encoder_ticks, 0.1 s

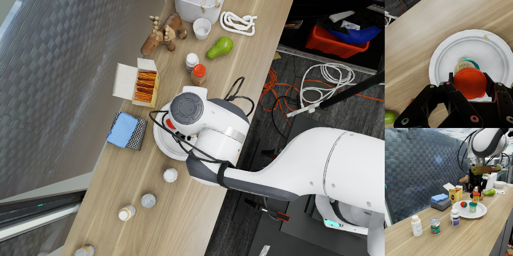R joints 4 10 -7 -124 -1 133 28, 547 -34 113, -4 -2 -100, 51 86 -4, 51. Camera 502 80 1040, 6 -12 -99, -93 -38 -1
2095,2164,1967,640,2031,3558,2369,51

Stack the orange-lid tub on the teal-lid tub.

2089,2169,1971,639,2056,3586,2338,11
